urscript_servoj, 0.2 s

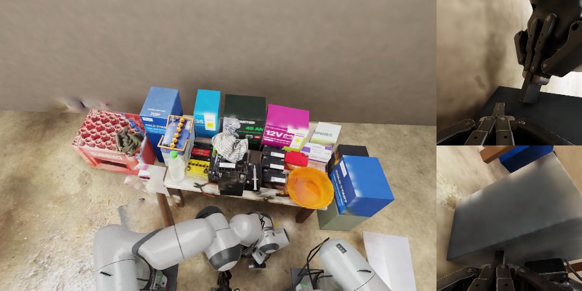R joints 125 90 -11 -94 -58 116 111, 111 31 77, 97 6 -24, 25 -40 88, 0. L joints -65 92 -5 -64 8 100 91, 141 3 52, -26 78 -57, -12 56 82, 0. Camera -87 36 1490, 55 4 -83, 6 -100 -1
servoj([2.1739, 1.5708, -0.1997, -1.6418, -1.0204, 2.0279, 1.9397]) # right
rq_move(254) # right
servoj([-1.1406, 1.6073, -0.0877, -1.1100, 0.1439, 1.7531, 1.5896]) # left
rq_move(255) # left

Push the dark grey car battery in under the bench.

servoj([2.1670, 1.6006, -0.2396, -1.5890, -1.0309, 2.0164, 1.9495]) # right
rq_move(255) # right
servoj([-1.1440, 1.5649, -0.0557, -1.1917, 0.1798, 1.7719, 1.5960]) # left
